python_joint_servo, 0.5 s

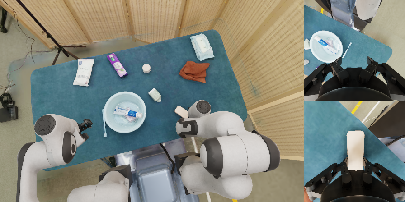R joints -6 3 -2 -171 -1 174 84, 303 -297 25, -1 0 -100, -68 74 0, 48. L joints -5 -46 15 -158 11 113 108, 304 309 294, 1 0 -100, -47 88 0, 85. Camera 169 -19 1227, 23 -4 -97, -19 -98 0
right.servo_j([-0.113, 0.061, -0.037, -2.984, -0.014, 3.037, 1.475])
right.gripper.move(0.048)
left.servo_j([-0.082, -0.809, 0.256, -2.764, 0.200, 1.968, 1.882])
left.gripper.move(0.085)

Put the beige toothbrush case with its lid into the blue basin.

right.servo_j([-0.034, -0.419, 0.026, -2.978, 0.013, 2.555, 1.594])
right.gripper.move(0.008)
